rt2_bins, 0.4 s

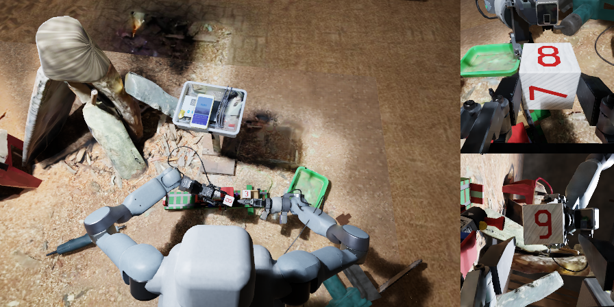R 326 -65 282, 5 100 5, -18 -4 98, 62. L 329 -7 286, -24 -91 -35, -94 31 -16, 45. Camera 25 -30 1568, 40 1 -92, 3 -100 0

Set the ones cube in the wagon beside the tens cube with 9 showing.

0 127 141 128 126 130 131 97 128 128 128 128 128 128 255
